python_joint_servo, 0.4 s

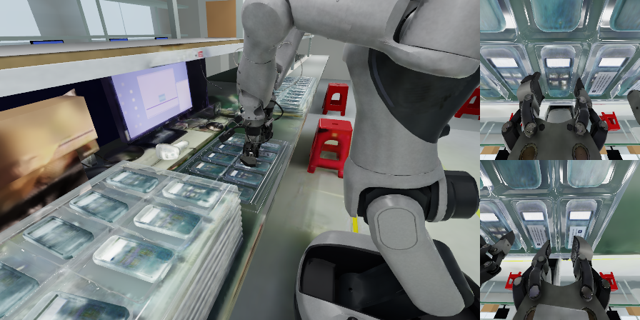R joints 33 -76 -60 -100 82 34 20, 373 -139 55, 0 0 -100, -4 -100 0, 40. L joints -20 -95 50 -80 -86 37 -21, 379 6 29, 0 0 -100, -4 -100 0, 62. Camera 157 718 457, 31 -81 -50, -93 -36 0
right.servo_j([0.584, -1.326, -1.047, -1.741, 1.437, 0.599, 0.342])
right.gripper.move(0.040)
left.servo_j([-0.357, -1.654, 0.868, -1.400, -1.494, 0.654, -0.368])
left.gripper.move(0.062)

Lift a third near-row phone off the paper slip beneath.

right.servo_j([0.584, -1.326, -1.047, -1.741, 1.438, 0.599, 0.342])
left.servo_j([-0.321, -1.663, 0.881, -1.371, -1.485, 0.640, -0.366])
left.gripper.move(0.039)
